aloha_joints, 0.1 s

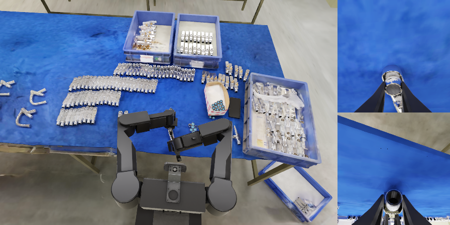R joints -82 10 109 -113 23 75 22, 367 7 22, 47 15 -87, -32 95 -1, 26. L joints 80 -14 -97 80 111 64 -65, 474 38 32, -10 -3 -99, -1 -100 4, 23. Camera -111 19 1220, 52 3 -86, 7 -100 1
[1.388, -0.237, -1.692, 1.398, 1.932, 1.120, -1.133, 0.23, -1.429, 0.167, 1.894, -1.977, 0.401, 1.316, 0.389, 0.26]

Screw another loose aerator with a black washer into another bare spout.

[1.411, -0.255, -1.753, 1.419, 1.883, 0.946, -1.171, 0.17, -1.421, 0.167, 1.887, -1.977, 0.398, 1.316, 0.398, 0.18]
